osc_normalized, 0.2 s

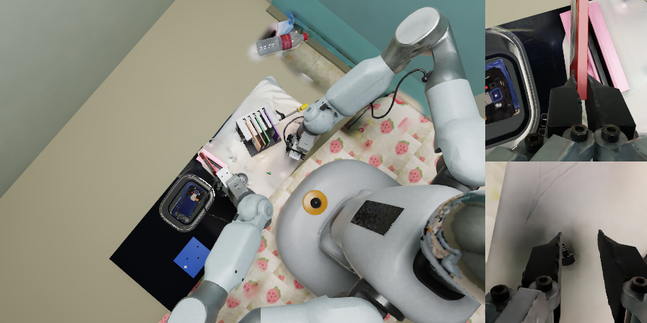R 301 -101 63, -2 31 -95, 97 25 6, 21. L 463 155 167, 59 -3 -81, -24 -96 -14, 5. Camera 347 147 1286, 7 -8 -99, -78 -63 0

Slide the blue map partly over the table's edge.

[0.004, -0.064, -0.023, -0.079, 0.004, 0.205, 0.53, 0.039, -0.049, 0.005, -0.067, 0.111, 0.166, 1.00]
